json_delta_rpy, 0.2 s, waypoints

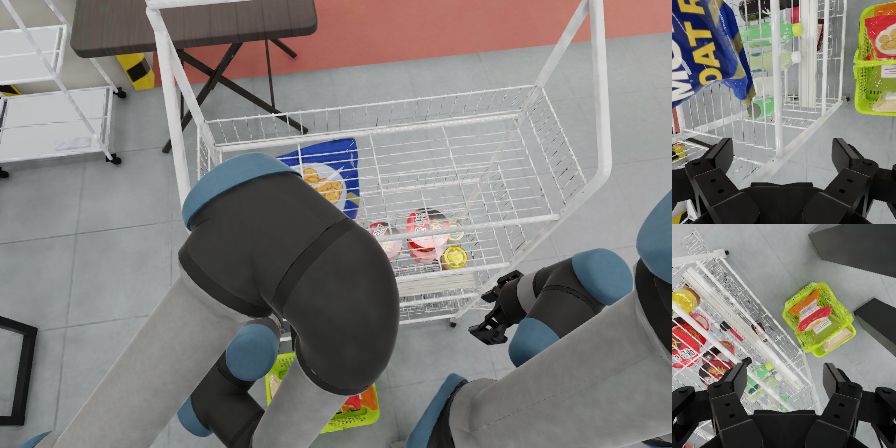R 301 -309 830, 8 25 -97, -80 60 9, 67. L 398 107 720, 46 -1 -89, -89 3 -46, 85. Camera 152 1 1651, 42 -7 -91, -15 -99 1

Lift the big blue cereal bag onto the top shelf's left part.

{"right": {"position": {"x": 0.1, "y": -0.1, "z": -0.5}, "rotation": {"roll": -0.1, "pitch": -0.1, "yaw": 0.1}}, "left": {"position": {"x": 1.6, "y": 16.7, "z": 28.8}, "rotation": {"roll": -1.5, "pitch": -1.5, "yaw": 6.4}}}
